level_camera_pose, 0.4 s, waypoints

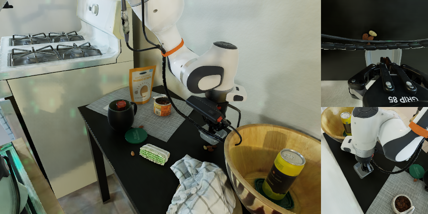R 227 469 576, 9 99 8, -57 -2 82, 12. Camera 502, 2 54 84, 100 -5 0
R557617394509599508443498582012

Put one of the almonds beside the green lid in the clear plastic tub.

R557617394509599508443499582003
